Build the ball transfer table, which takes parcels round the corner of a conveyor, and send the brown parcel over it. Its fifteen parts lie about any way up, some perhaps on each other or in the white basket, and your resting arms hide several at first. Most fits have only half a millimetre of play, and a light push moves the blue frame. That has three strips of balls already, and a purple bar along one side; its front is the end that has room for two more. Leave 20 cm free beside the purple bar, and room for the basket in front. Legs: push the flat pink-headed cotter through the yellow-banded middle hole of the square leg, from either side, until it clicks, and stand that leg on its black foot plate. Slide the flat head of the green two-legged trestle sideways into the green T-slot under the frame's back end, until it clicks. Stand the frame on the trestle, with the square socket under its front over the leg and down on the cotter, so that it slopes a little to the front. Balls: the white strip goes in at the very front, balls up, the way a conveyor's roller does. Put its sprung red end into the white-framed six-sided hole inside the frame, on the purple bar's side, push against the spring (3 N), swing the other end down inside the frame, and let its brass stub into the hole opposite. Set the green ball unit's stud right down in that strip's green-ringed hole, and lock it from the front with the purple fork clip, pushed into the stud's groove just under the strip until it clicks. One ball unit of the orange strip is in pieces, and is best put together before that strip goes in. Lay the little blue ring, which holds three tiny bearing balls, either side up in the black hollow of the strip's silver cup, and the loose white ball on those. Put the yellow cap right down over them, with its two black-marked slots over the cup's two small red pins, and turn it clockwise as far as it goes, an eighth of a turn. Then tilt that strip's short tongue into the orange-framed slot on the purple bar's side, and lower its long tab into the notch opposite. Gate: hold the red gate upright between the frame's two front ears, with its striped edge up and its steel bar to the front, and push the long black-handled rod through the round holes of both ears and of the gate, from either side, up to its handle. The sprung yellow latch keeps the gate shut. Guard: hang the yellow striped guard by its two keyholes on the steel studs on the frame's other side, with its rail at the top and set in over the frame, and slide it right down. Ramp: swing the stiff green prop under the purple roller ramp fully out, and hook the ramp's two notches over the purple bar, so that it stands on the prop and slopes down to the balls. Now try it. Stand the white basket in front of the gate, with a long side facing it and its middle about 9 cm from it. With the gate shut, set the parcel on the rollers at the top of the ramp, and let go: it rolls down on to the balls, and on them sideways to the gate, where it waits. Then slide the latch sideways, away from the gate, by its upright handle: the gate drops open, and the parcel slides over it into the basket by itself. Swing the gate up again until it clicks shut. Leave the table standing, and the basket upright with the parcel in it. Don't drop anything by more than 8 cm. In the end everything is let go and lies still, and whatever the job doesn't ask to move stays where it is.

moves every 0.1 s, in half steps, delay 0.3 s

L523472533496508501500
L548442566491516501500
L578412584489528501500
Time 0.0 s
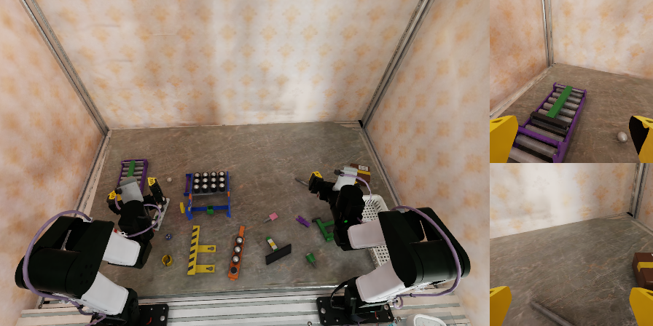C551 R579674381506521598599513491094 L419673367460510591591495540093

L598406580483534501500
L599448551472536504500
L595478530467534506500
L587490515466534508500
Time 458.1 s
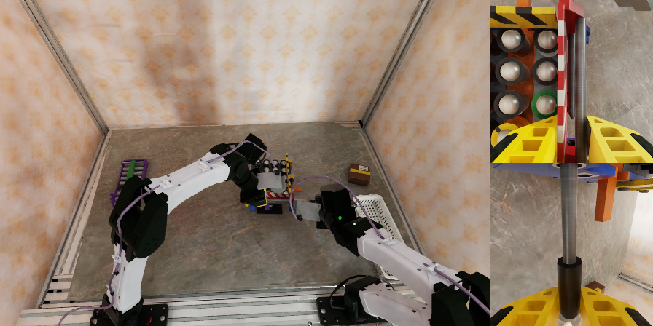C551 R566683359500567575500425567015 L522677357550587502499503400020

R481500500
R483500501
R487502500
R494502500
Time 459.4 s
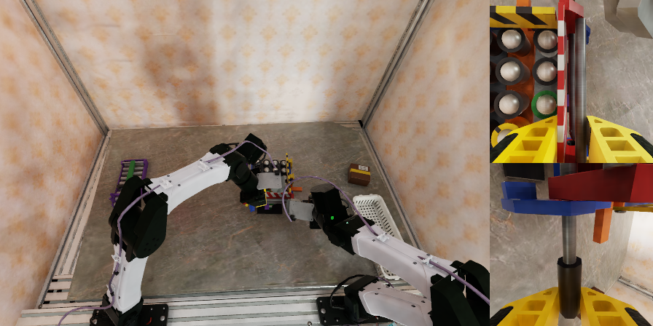C551 R561683359500567574499426567015 L522677357550587502499503400020

hold
R496500501
R489500501
R485500500
R489500501
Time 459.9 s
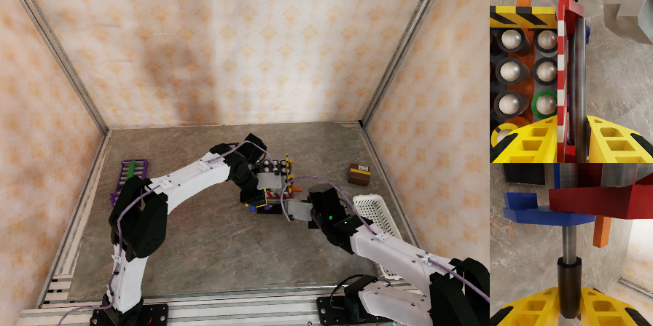C551 R560683359499567574500426567015 L522677357550587502499503400020

R494500500
R496500501
R496500501
R496500501
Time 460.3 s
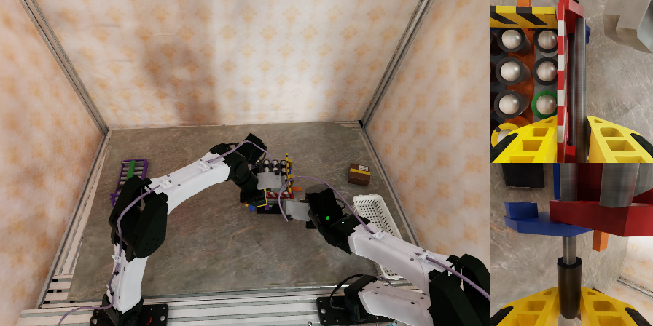C551 R559683359501567575500425567015 L522677357550587502499503400020

R496500501
R496500501
R496500501
R496500501
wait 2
R491500501
R485500501
R483500501
R487500500
R492500499
R496500499
R496500499
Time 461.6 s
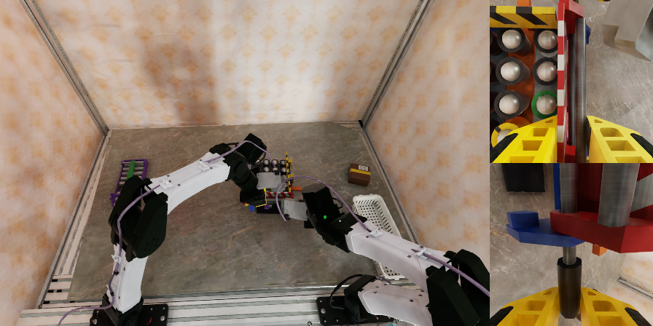C551 R557683360501567574500426567015 L522677358550587502499503400020

R496500499
R496500499
R496500499
R496500499
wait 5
R492500499
R485500500
R481500500
R481500500
R487500500
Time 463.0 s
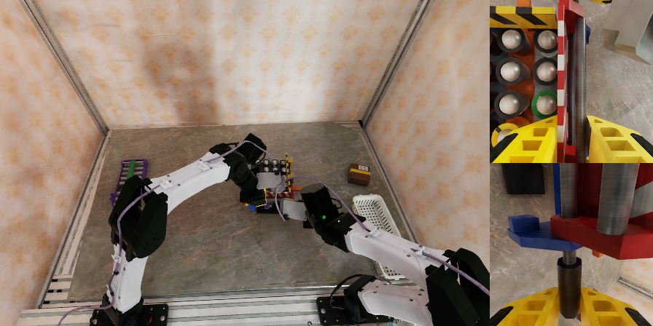C551 R556683360501567575500425567015 L522677358550587502499503400020

hold
hold
hold
hold
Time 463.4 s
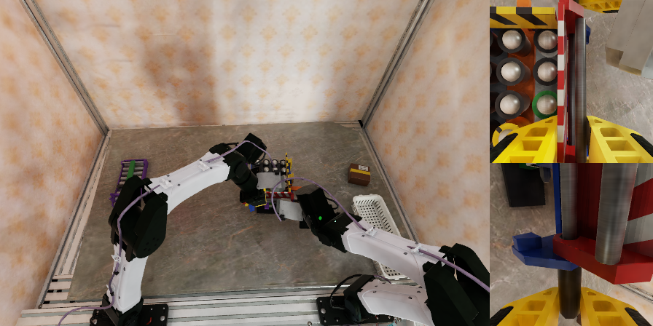C551 R554683359500566575501425566015 L522677358550587502499503400020

R502500501498500499516 L500500500500498500517
R502500501498500499516 L500500500500498500517
R504492493499502497510 L492490499499498502515
R508486488 L483482501
R509476480 L471460499
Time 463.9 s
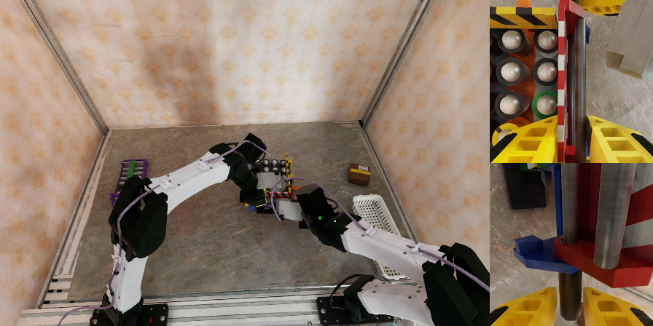C551 R553683359499567575501425567025 L522677358550587502499503400028

R512468475 L461440498
R514458469506508502500 L454414506503496503540
R519456466504510499500 L448396517504494501540
R522462469505512497500 L453408515503494503537
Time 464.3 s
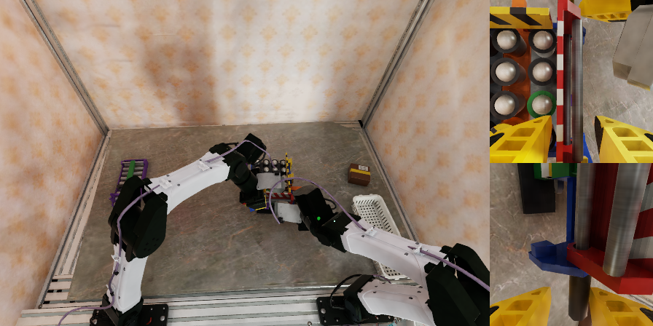C551 R551682356497569572497427569030 L521675356549587500499501400036

R527474481503512497500 L442436524498484508518
R528486492504514495500 L430460534494476513509
R528490498504514495500 L422472547491470514500
R524488503505512497500 L415486555491464514500
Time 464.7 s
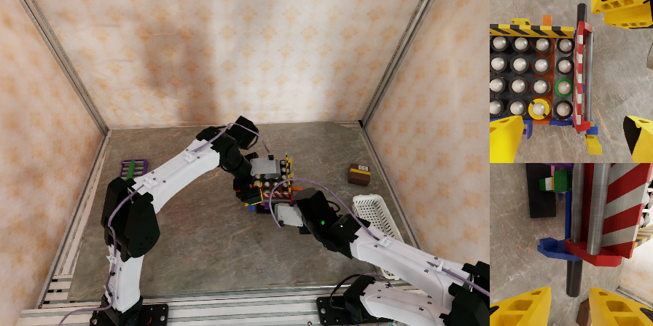C551 R550678352494568573498427568030 L517662361552585504502503400088

R520486504507512498500 L411508556488460517500
R520486504507512498500 L414530552485460520500
R517486505506510500500 L413534556487458521500
R511488504506506500500 L410534557488458519500
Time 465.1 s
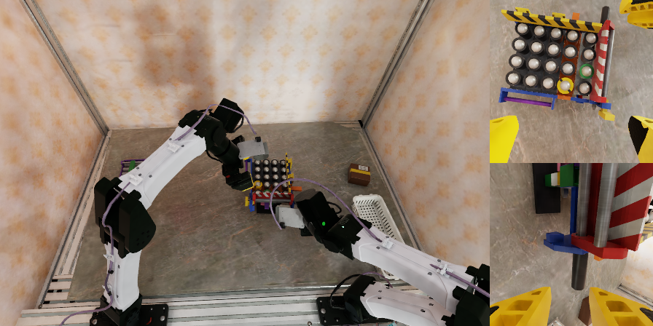C551 R551678351496569572497428569030 L508654368552585510514503401092

R508492502 L411534556488458519500
R504498501 L407534554488458519500
L406536552490458520500
L405538547488458517500
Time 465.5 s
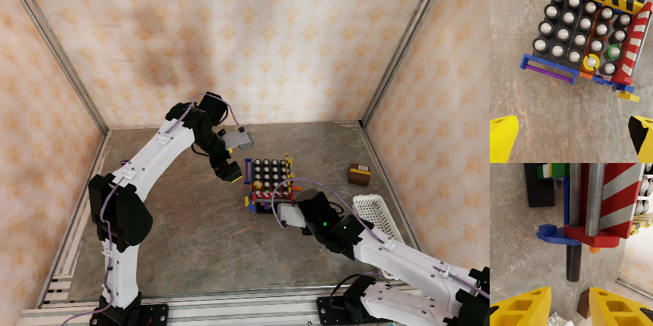C551 R553676351499567574499426567030 L495655377546587515534498406092

L403538547488458517500
L399542546488458517500
L402542544488458517500
L399542541488458517500
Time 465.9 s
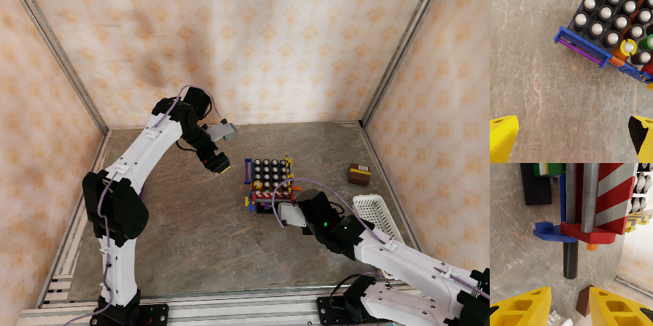C551 R553676351500567574500426567030 L485656383542588520548497413092

L397542539488458517500
L398542537488458517500
L395544534489458515500
L394544531489458515500
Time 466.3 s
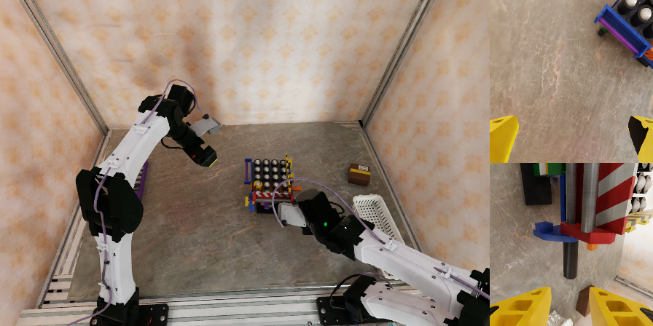C551 R553676351500567574500426567030 L471659390535590524565495425092

L395546527491458516500
L393552525489458515500
L392558522489458515500
L390562522487458515500
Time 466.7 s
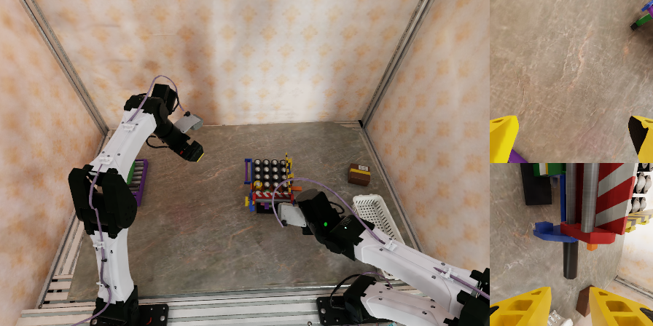C551 R553676351500567574500426567030 L459661393530592527577494436092

L390564517487456515500
L388566515487456515500
L389566511487458515500
L389566507489458515500
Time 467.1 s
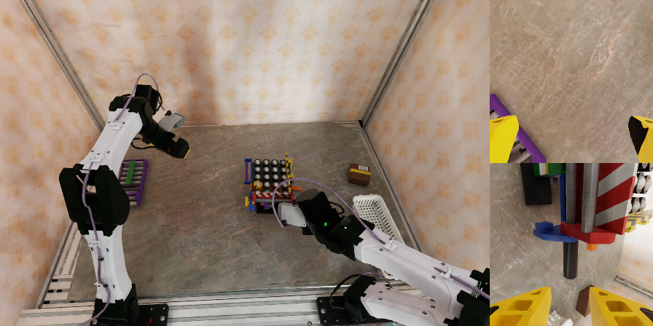C551 R553676351500567574500426567030 L445664396523593529587493452092

L388570502489458515500
L389572498487458515500
L415554502489468513500
L416556500491468514500
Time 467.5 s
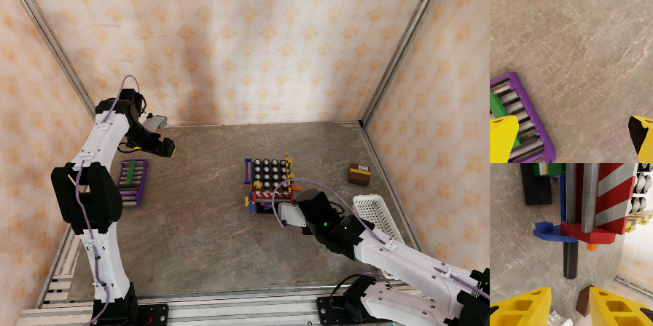C551 R553676351500567574500426567030 L431669398517594530595493469092

L414566494489468513500
L405572489488464513500
L411564489490468512500
L423564490490472512500
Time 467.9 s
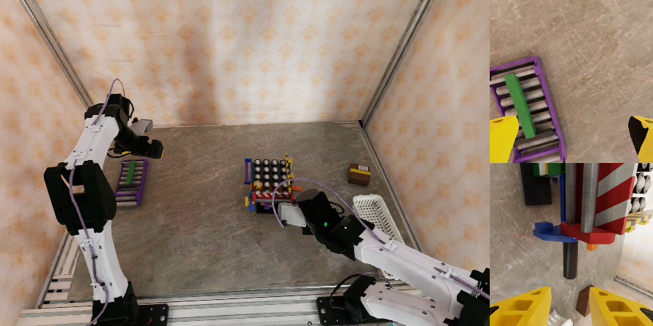C551 R553676352500567575500425567030 L420673398511595530598493483092

L440568489490478512500
L449568488490480512500
L451566489490482512500
L453558489490484512500
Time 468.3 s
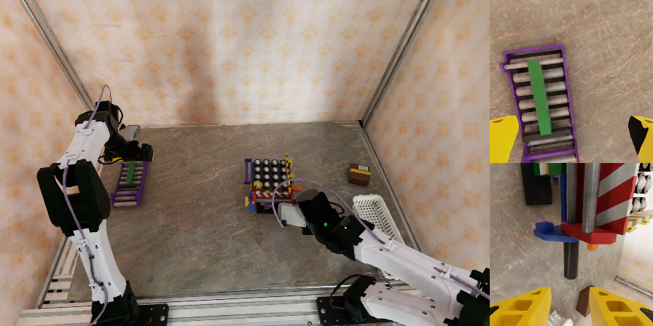C551 R553676351500567575500425567030 L411679396508595530600493496092

L455552490492486512500
L459550489492486512500
L460550487490486512500
L460546487490486512500
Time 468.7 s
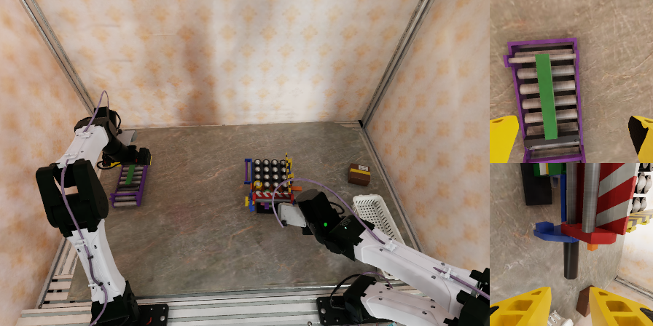C551 R553676351500567575500425567030 L407683395506595529600493501092

L459546489490486512500
L462546486490488512500
L467544485488490511500
L471540486488492511500
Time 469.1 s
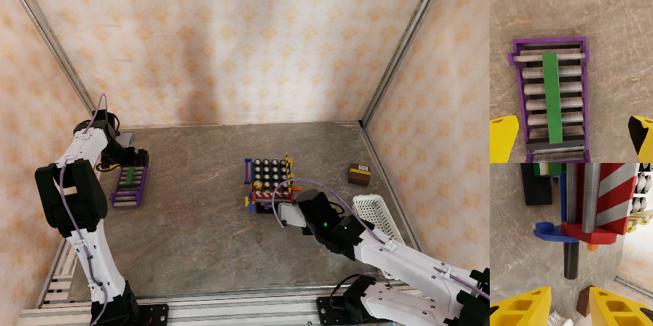C551 R553676351499567575500425567030 L406685395505595530600494503092

L473538487488492511500
L473536487488492511500
L473536487488492511500
L476532488491492510500
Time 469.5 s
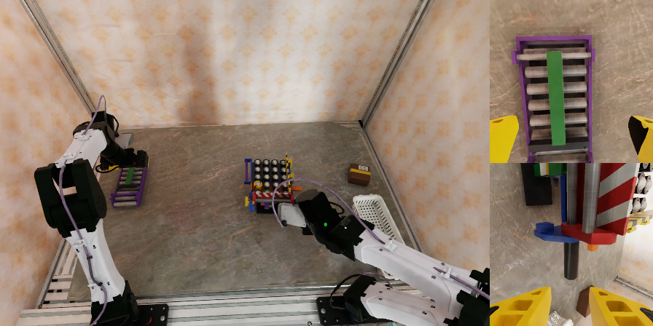C551 R553676351499567574500426567030 L405687395505595530600494505092

L482520490493494508500
L489508494496496505500
L496500501
hold
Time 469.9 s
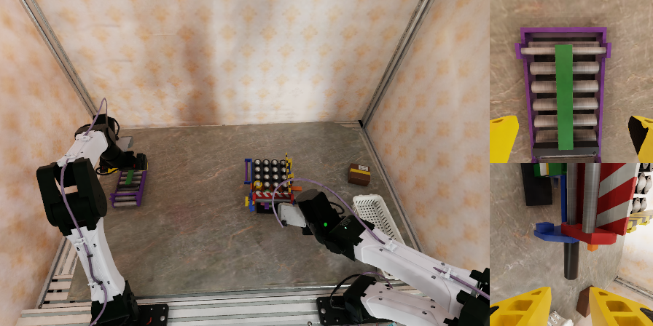C551 R553676351499567574500426567030 L402691393500597525600498508092

hold
hold
L501496503
L501496503
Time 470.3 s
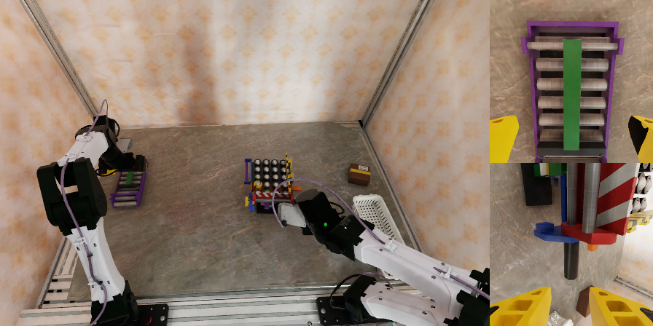C551 R553676351499567574500426567030 L401692393499597525600499509092

L501496503
L501496503
L501496503
L501496503
L501510504
L500520506502502501500
L498528506
L499524504
L502528501
L503530497
L503534497
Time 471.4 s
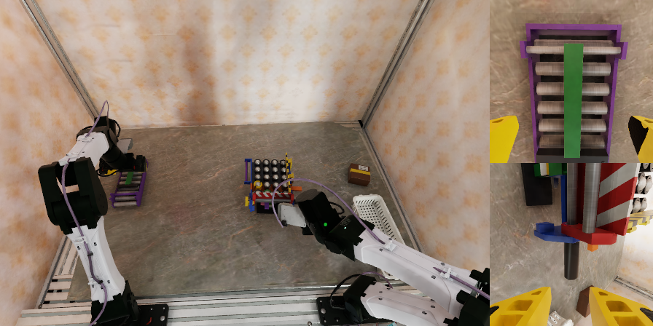C551 R553676351499567574500426567030 L401693394498597526600499509092

L504536495498504499500
L504534495
L504530495
L504524495
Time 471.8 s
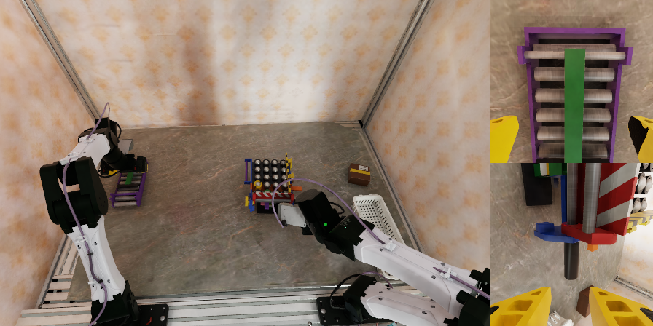C551 R553676351499567574500426567030 L400696395498596526600500509092

L504520493
L505516491
L505516491
L505516491
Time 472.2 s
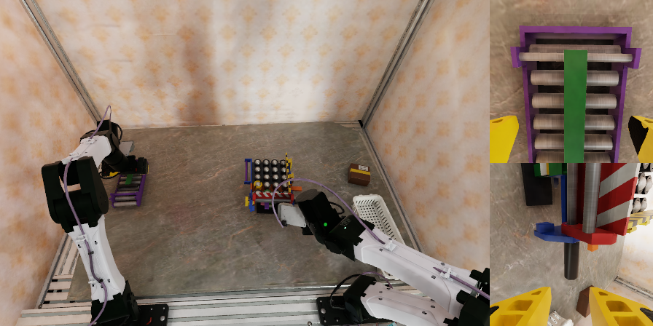C551 R553676351499567574500426567030 L400698396498596527600500509092

L505516491
L504512493
L503506497
hold
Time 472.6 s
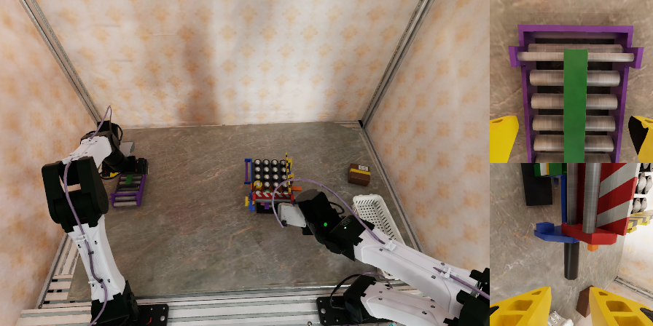C551 R553676351499567574500426567030 L400699395498596526600500509092

L502506501
L499512502
L499514504
L501518504
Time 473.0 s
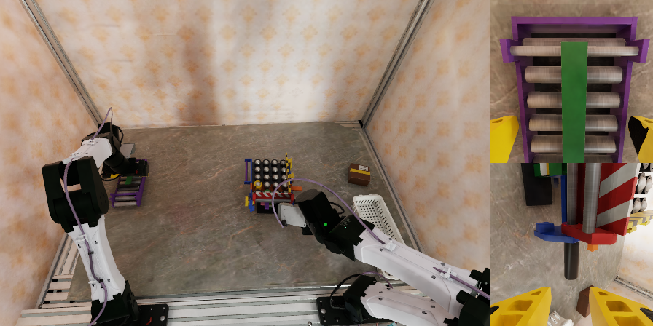C551 R553676351499567574500426567030 L401700395498597526600500508092

L503518505
L503514505
L501510503
L502506501
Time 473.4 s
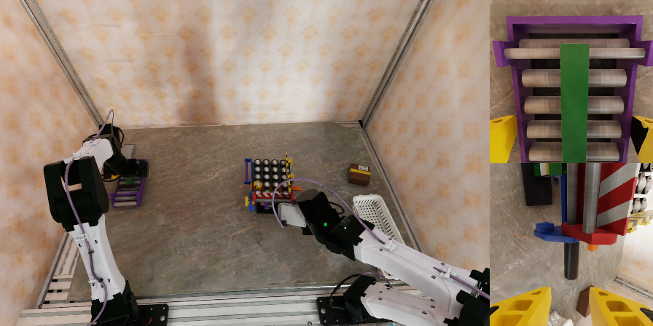C551 R553676351499567574500426567030 L401702395498597526600500507092

hold
hold
L500506500
L501512503
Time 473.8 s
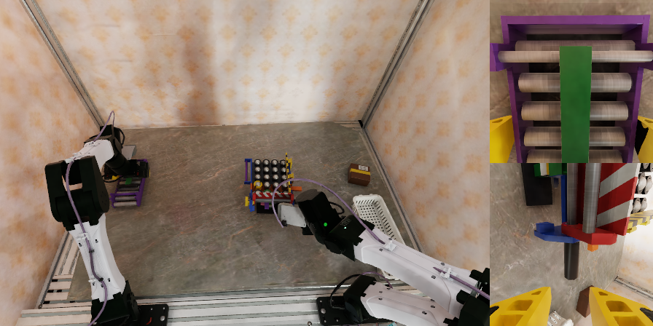C551 R553676351499567574500426567030 L400703396498597526600500507092

L501518504
L501518503
L501512503
L501504503
hold
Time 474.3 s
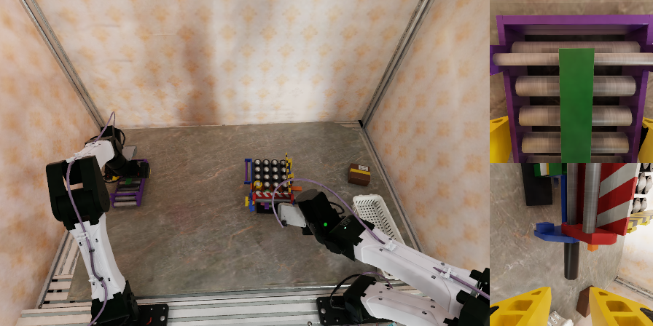C551 R553676351499567574500426567030 L400705396498597526600500507092

hold
hold
L500500500500498500460
L500500500500498500460
L500484500500500500460
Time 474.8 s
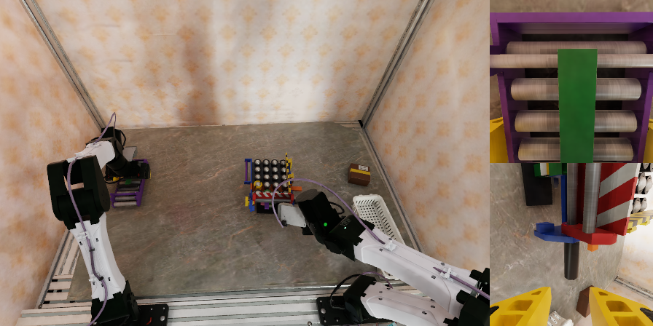C551 R553676351499567574500426567030 L400706396498597526600500507092

L501470498500500500460
L501440498500500500460
L501410498
L499412502
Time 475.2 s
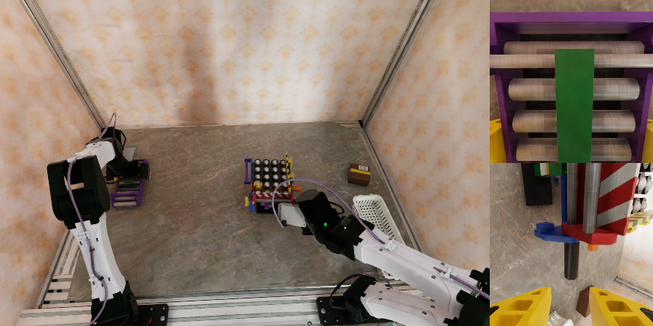C551 R553676351499567574500426567030 L400706396498597526600500507088

L498420506506500502490
L499436504506500502490
L499440504508500502490
L499438508510500503490
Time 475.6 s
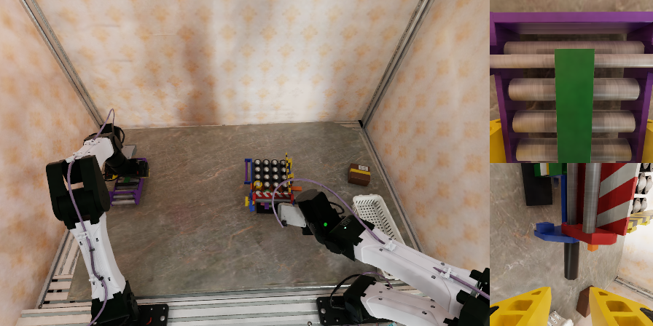C551 R553676351499567574500426567030 L401702396499597523600499507088

L499438510510500503490
L498438512511500504490
L498446512511500504490
L499466508508500502490
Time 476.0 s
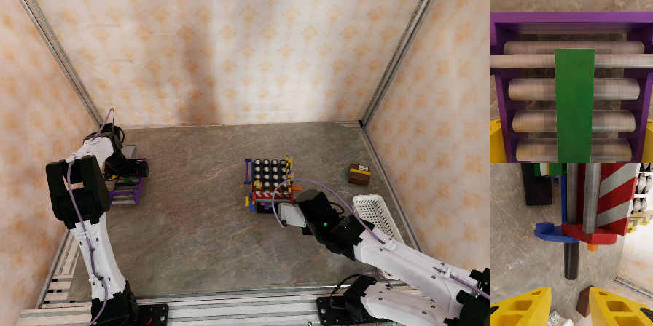C551 R553676351499567574500426567030 L401701395500598521600499507088

L501492503
L503510499
L501514496
L501514498
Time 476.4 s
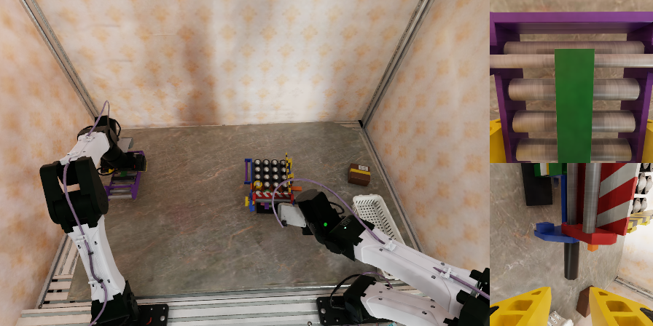C551 R553676351499567574500426567030 L400693396498596527600500507088

L499514497
L499512497
L499512497
L499512497
L499512497
L501512498
R496488505491506514540 L500512500
R493476508483512528540 L500512500
R488462513477516539540 L498512499
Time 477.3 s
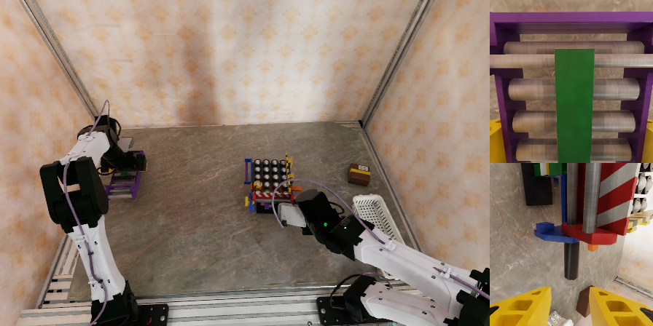C551 R553676351499567574500426567030 L401693396498596527600500507088

R481450513477518547524 L498510499
R479452508473518550514 L500508500
R479460502470516549500
R477462499467516550500
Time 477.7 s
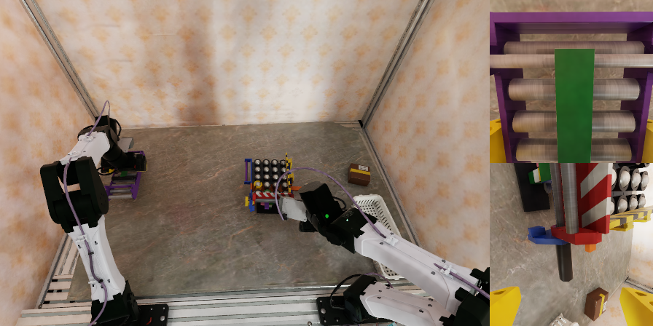C551 R552672354495571570514431571090 L401694396498597526600500507088

R476460497467516550500
R477462495468514547500 L525486500504498489490
R478464495471514545500 L553470498507498477490
R481468494473512540500 L571460495509498471490
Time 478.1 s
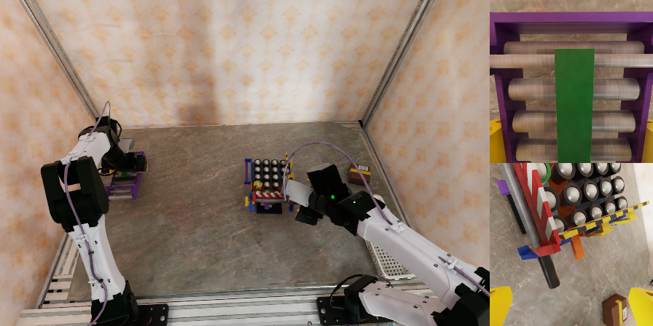C551 R550666357484577562535446576092 L401694396498597526600500507088

R481466494475512538500 L591446491512500462490
R478462495475512538500 L599426492515500459490
R480462496478510537500 L592412494517498459490
R480462498478512537500 L594404494520498458490
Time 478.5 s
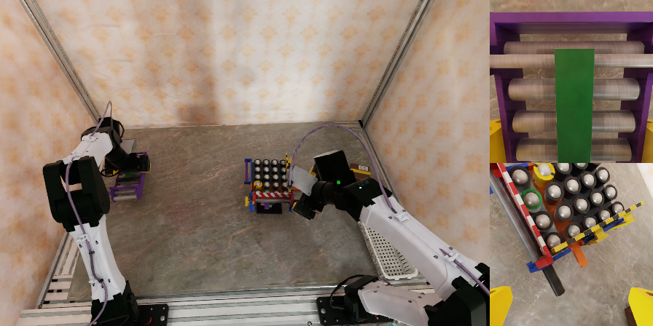C551 R549662358475579555547460579092 L405696396504597525599493509088

R480462498477512539500 L598408489518498455490
R480462498478510537500 L594418488516498457490
R482458498477510539500 L597418491516500455490
R480456498477510539500 L598414496519500454490
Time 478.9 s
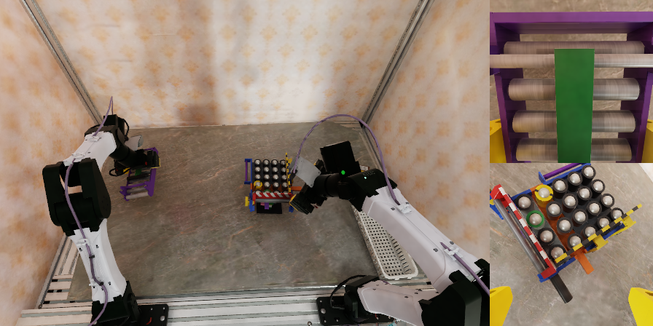C551 R547658359464579550558478578092 L419688395521593530596475510088

R480458498478510537500 L594412496521500454490
R478458497477510539500 L595406499523500455490
R480456498475512538500 L599402500523498453490
R482456496478510537500 L594404501525500455490
